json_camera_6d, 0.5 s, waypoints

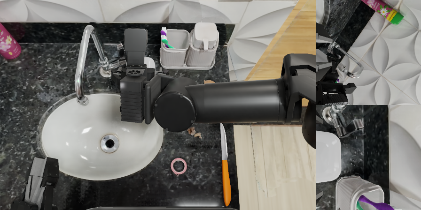R -45 -92 752, 1 -36 93, 100 2 -1, 100. L -233 123 575, 12 -94 30, 79 -9 -61, 35. Camera 757, 0 -33 -94
{"right": {"position": [-0.045, -0.092, 0.752], "rotation": [0.014, -0.934, -0.356, 1.000, 0.017, -0.006], "gripper": 0.100}, "left": {"position": [-0.233, 0.123, 0.575], "rotation": [-0.602, -0.315, -0.733, 0.789, -0.093, -0.608], "gripper": 0.035}}

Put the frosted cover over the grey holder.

{"right": {"position": [-0.045, -0.091, 0.756], "rotation": [0.011, -0.934, -0.356, 1.000, 0.013, -0.006], "gripper": 0.096}, "left": {"position": [-0.232, 0.123, 0.575], "rotation": [-0.603, -0.316, -0.733, 0.788, -0.093, -0.608], "gripper": 0.036}}
